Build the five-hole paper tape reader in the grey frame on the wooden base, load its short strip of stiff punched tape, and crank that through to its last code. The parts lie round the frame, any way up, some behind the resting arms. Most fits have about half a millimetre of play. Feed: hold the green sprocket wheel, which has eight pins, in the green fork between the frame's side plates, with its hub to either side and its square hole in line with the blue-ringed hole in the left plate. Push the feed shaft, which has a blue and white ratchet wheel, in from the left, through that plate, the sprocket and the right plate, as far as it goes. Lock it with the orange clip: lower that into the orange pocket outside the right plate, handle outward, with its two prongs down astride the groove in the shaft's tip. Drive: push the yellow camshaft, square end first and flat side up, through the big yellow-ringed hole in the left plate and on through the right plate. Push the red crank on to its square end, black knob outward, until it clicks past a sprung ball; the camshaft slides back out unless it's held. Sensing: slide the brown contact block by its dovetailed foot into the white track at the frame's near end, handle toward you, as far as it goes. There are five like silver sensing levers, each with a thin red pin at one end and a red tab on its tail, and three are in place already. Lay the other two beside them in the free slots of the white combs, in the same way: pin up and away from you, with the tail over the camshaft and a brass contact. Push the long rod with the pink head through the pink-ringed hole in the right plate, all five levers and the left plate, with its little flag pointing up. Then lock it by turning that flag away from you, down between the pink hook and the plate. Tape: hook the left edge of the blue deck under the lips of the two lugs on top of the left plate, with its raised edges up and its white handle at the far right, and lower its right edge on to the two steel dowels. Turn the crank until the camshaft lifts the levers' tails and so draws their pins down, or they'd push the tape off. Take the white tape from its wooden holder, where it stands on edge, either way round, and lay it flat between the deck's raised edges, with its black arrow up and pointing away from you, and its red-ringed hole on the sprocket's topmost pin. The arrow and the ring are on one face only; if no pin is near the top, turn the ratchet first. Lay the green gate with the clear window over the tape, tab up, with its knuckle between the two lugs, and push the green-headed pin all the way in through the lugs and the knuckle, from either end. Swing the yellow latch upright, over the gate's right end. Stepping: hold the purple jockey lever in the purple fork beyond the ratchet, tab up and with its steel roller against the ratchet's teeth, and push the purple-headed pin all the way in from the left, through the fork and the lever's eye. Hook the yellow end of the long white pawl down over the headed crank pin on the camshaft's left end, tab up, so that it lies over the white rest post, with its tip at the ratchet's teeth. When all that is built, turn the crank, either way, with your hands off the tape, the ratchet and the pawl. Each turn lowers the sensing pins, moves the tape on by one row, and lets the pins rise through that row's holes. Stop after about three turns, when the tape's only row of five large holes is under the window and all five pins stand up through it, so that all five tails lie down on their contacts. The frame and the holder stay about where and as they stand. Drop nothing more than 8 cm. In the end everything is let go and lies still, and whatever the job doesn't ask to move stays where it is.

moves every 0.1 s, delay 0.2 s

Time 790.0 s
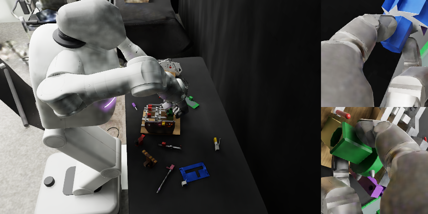C546 R514734463449586506415448507019e489624404 L517739520540482410543590501014e431667560

R500502499
hold
hold
hold
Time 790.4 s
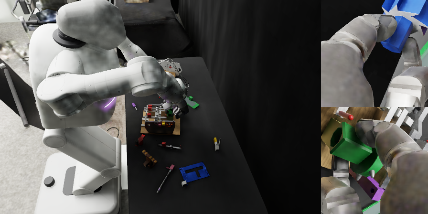C546 R514735463449586503415449506019e489624405 L517739520540482410543590501014e431667560

hold
R500502500500501499490
R500503499
R500504499501500498490
R501503499
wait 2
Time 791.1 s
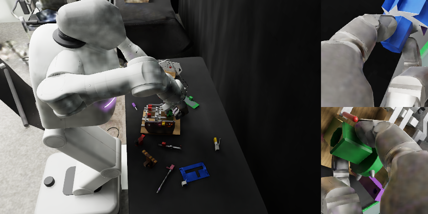C546 R514736463451587504413451507019e489625405 L517739520540482410543590501014e431667560

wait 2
R500501501
R500502501
R500503500
R500503500
R500503500
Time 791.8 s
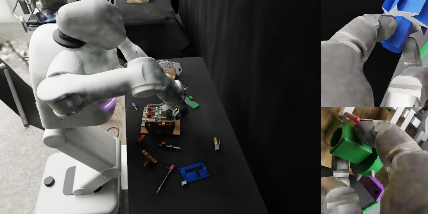C546 R514737463451587504413451507019e489625405 L517739520540482410543590501014e431667560

R500503500
R500503500
R500502501
R499502501
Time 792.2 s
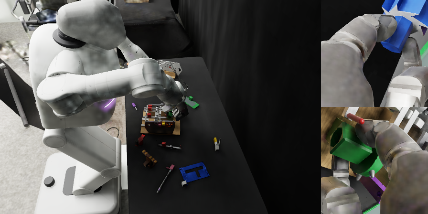C546 R514738462451587504413451507019e489627405 L517739520540482410543590501014e431667560

R499503500e501505496
R500502500e501505495
R500502500
hold
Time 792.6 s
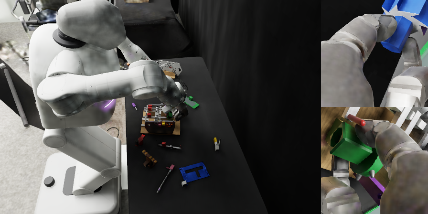C546 R514739463451587504413451506019e490628404 L517739520540482410543590501014e431667560

R500501500
R500502499
hold
R500502500
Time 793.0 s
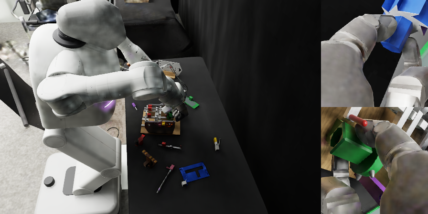C546 R514740463451587504413451506019e490628404 L517739520540482410543590501014e431667560

hold
R500502500
hold
R499501500
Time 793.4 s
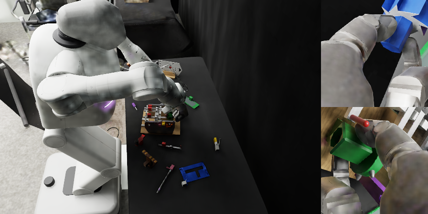C546 R514740463451587505413451506019e490629404 L517739520540482410543590501014e431667560

R500502500
hold
hold
hold
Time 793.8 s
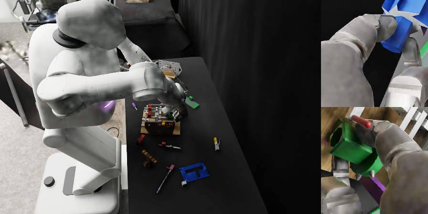C546 R514741463451587505413451507019e490629404 L517739520540482410543590501014e431667560

hold
R499499499
hold
hold
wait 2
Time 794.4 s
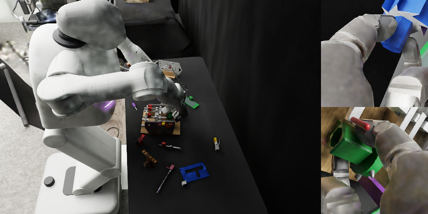C546 R514740463451587504413451506019e490629404 L517739520540482410543590501014e431667560

hold
R501499500
hold
R501499500
R501498501
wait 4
L500500499
L500500497
L500501497
L500501497
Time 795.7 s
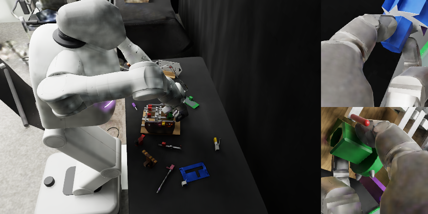C546 R514740463451587504413451507019e490629404 L517739520540482410543591501014e431667560

L500500496
L500500496
L500500497
L499500497
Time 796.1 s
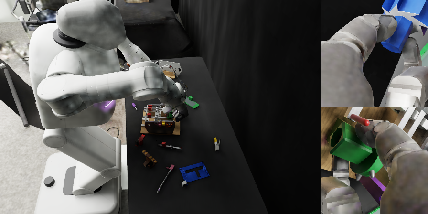C546 R514740463451587504413451507019e490629404 L517739519540482410543591501014e431667560

L499500497
L500500497
L500500497
L500500497
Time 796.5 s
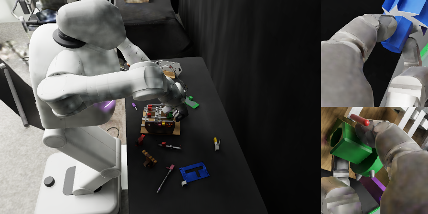C546 R514740463451587504413451507019e490629404 L517739517540482410542591501014e431667560

L500500497
L500500496
L500500496
L499500496
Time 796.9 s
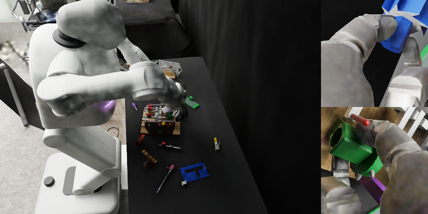C546 R514740463451587504413451507019e490629404 L517739516540482410542591501014e431667560

L499500496
L500500497
L500500497
L500500496
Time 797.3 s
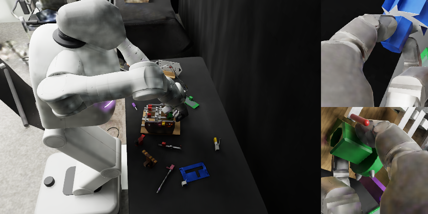C546 R514740463451587504413451507019e490629404 L517739515540482410542591501014e431668560

L500500496
L499501496
L499501496
L500500496
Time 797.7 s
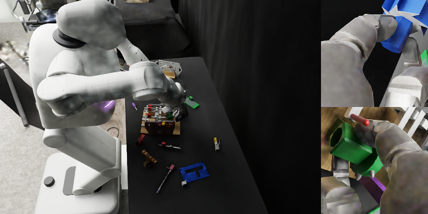C546 R514740463451587504413451506019e490629404 L517739513540482410543590501014e431668559

L500500496
L500500496
L500500496
L499500497
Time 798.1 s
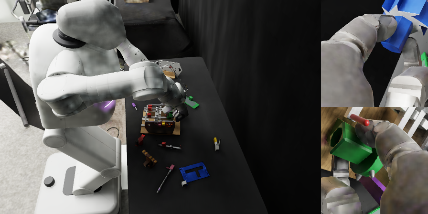C546 R514740463451587504413451507019e490629404 L517739512540482410542591501014e431668559

L499500497
L500500496
L500500497
L500500497
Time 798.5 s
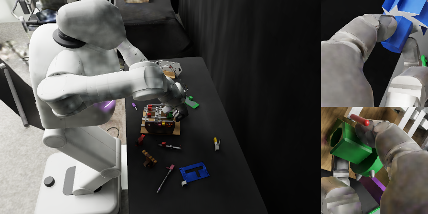C546 R514740463451587504413451507019e490629404 L517739510540482410542591501014e431668559

L500500496
L500500496
L499500496499501500490
L500500500500500500490
